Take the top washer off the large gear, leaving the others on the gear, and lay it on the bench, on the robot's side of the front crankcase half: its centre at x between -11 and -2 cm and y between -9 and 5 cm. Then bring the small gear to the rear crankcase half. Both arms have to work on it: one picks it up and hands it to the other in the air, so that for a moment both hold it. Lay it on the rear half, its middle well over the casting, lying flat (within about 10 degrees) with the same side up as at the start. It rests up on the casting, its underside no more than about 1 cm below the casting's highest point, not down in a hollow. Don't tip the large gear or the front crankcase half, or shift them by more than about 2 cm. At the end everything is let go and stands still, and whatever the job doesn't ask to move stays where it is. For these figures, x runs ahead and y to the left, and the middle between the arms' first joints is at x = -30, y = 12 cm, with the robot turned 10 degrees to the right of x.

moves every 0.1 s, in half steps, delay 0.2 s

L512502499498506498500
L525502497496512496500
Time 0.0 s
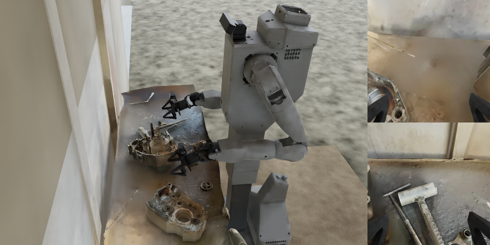C534 R468796707408537489488500599089e626784721 L482797585409539488486498599089e640783610

L553506492493522489486
L572506486489530487486
L582510489488534485483
L584514491488536483491
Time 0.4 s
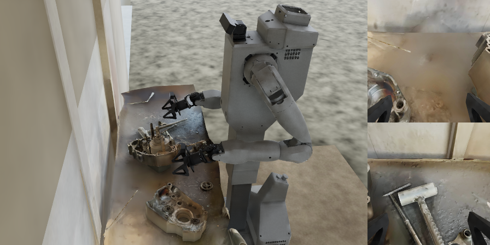C534 R468796707408537489488500599089e626784721 L490797584410543499500502600074e647779601

L581514493490536485486
L582516491490536485491
L582522491488536485488
L583524495490536485493
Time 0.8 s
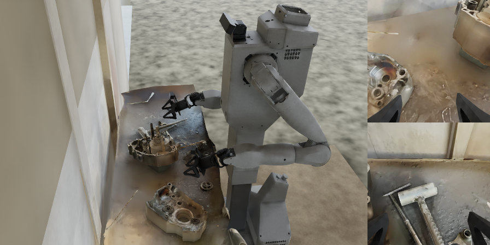C534 R468796707408537489488500599089e626784721 L506801583417553518525507597055e659767582

L581528493490536485489e541434444
L582532491490536485493e535442460
L576532491490530485491
L573532494492530485495
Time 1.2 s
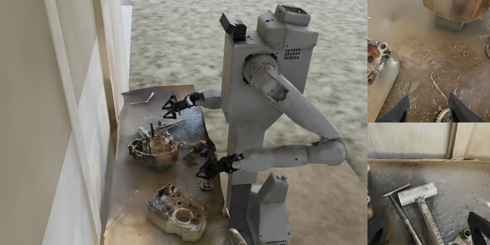C534 R468796707408537489488500599089e626784721 L524806582431563535552510585039e668752567

L561526493491526489494e517470488
L548522489491520491500e515492514
L527514495496510496500
L518508502500508496500
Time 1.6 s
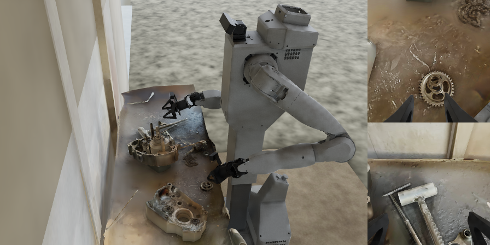C534 R468796707408537489488500599089e626784721 L534810580442571541566511574032e671746563

L508502499e503514525
L504500496e503516530
L496498498
L496498502
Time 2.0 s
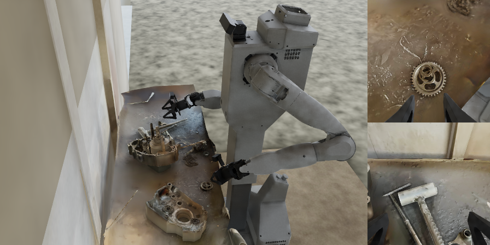C534 R468796707408537489488500599089e626784721 L537812580445572543569509572032e672747567

hold
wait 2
L492502503500494502500
L487506507498488502500
L478514518498478502500e498546590
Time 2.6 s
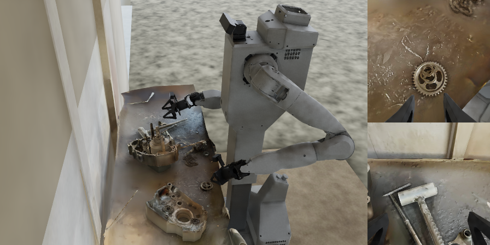C534 R468796707408537489488500599089e626784721 L537812580444571543568509573032e672750571

L473520525498470502500e494558622
L460522532498462504500e488564640
L458522535498458504500e484556639
L469514523500470504500e484538603
